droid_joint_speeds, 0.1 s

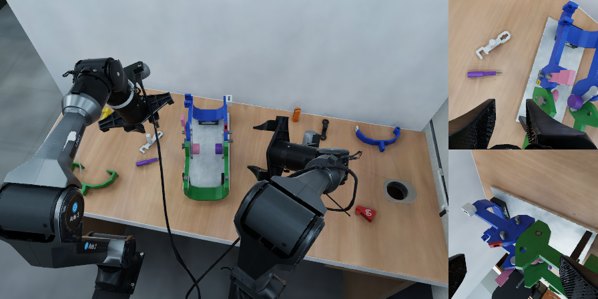R joints -30 84 -41 63 63 11, 297 -107 140, 47 66 -59, -78 0 -63, 90. L joints 4 74 -63 -9 68 -24, 278 149 189, 30 -12 -95, 47 -84 26, 30. Camera -178 -117 807, 56 11 -82, 20 -98 1

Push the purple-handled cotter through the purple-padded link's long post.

[0.00, 0.00, 0.00, 0.00, 0.00, 0.00, 0.01, 0.21, -0.02, 0.11, -0.11, 0.01, -0.44, 0.68]
